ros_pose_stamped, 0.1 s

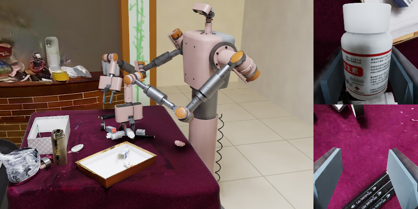R 544 -271 137, 29 39 -88, 82 -58 1, 40. L 514 130 92, 0 0 -100, 100 7 0, 35. Camera 945 1739 857, -32 -88 -34, -94 34 0
right_pose: {position: {x: 0.5440, y: -0.2708, z: 0.1373}, orientation: {x: -0.859, y: -0.446, z: -0.224, w: 0.110}}
right_gripper: {position: 0.0402}
left_pose: {position: {x: 0.5143, y: 0.1298, z: 0.0924}, orientation: {x: 0.682, y: 0.732, z: 0.000, w: 0.002}}
left_gripper: {position: 0.0346}

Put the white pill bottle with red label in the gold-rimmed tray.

right_pose: {position: {x: 0.5441, y: -0.2707, z: 0.1374}, orientation: {x: -0.859, y: -0.446, z: -0.224, w: 0.110}}
right_gripper: {position: 0.0403}
left_pose: {position: {x: 0.5212, y: 0.1900, z: 0.0947}, orientation: {x: 0.642, y: 0.767, z: 0.000, w: 0.002}}
left_gripper: {position: 0.0299}
